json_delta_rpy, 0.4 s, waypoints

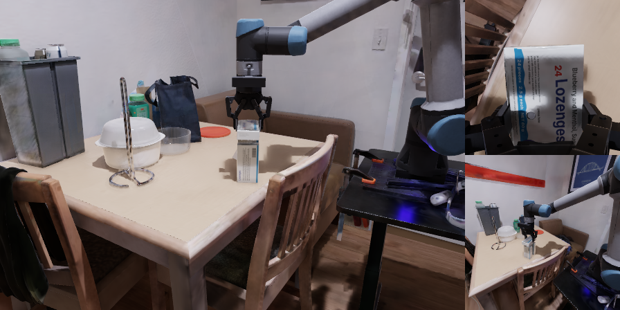R 484 287 165, 0 0 -100, 91 42 0, 60. Camera 45 1229 446, 44 -83 -34, -89 -46 0

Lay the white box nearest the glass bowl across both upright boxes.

{"arm": {"position": {"x": -0.7, "y": -0.4, "z": -17.6}}}
